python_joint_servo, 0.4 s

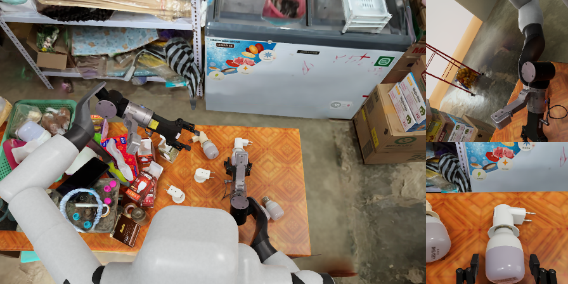R joints -5 12 -32 -98 26 20 -39, 469 -114 39, 87 -3 -49, -4 -100 -1, 65. L joints -85 45 93 -75 -42 -52 -61, 423 49 315, -23 -88 -41, -47 47 -75, 54. Camera -26 -31 1240, 43 1 -90, 3 -100 0
right.servo_j([-0.084, 0.218, -0.559, -1.706, 0.453, 0.344, -0.687])
right.gripper.move(0.065)
left.servo_j([-1.484, 0.779, 1.624, -1.314, -0.737, -0.902, -1.073])
left.gripper.move(0.054)

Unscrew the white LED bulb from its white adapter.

right.servo_j([-0.053, 0.208, -0.557, -1.644, 0.451, 0.321, -0.665])
right.gripper.move(0.066)
